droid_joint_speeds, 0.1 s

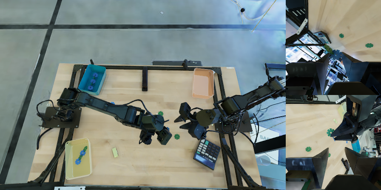R joints 25 64 53 -35 17 -47, -80 -151 229, 0 71 -70, 45 63 64, 42. L joints -12 116 97 -26 -9 127, -102 -90 184, -1 -70 -72, 72 50 -49, 31. Camera -305 16 1027, 42 1 -91, 2 -100 0

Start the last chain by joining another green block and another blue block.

[0.00, 0.00, 0.00, 0.00, 0.00, 0.00, 0.48, 0.06, -0.16, -0.21, 0.04, 0.02, 0.00, 0.68]
